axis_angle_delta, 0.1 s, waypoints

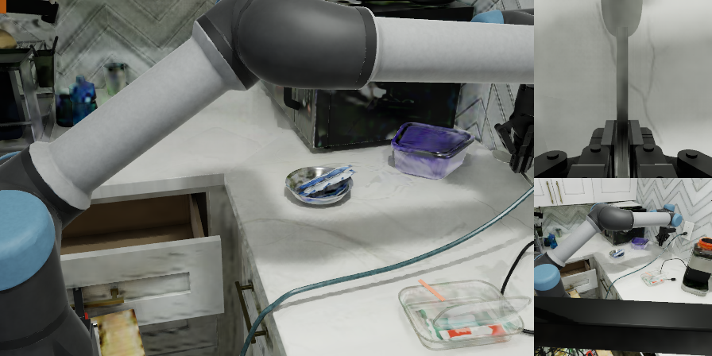R 203 -840 362, 8 -1 -100, 12 99 0, 7. Camera -577 -183 813, 86 -20 -47, -22 -98 0

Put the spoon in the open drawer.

position: 0.7 2.9 0.0; rotation: -0.56 -0.77 0.29 0.3; gripper: 0.0
